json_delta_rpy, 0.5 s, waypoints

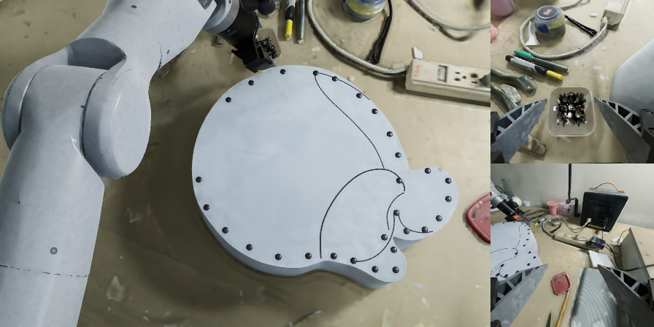R 354 -414 210, 77 27 -58, 35 -94 4, 82. L 609 55 32, 22 -45 -87, -90 -44 0, 81. Camera 118 4 852, 31 5 -95, 16 -99 0

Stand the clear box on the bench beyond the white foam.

{"left": {"position": {"x": -7.6, "y": 19.3, "z": 71.7}, "rotation": {"roll": 0.0, "pitch": -0.2, "yaw": 0.1}, "grip": 1.00}}
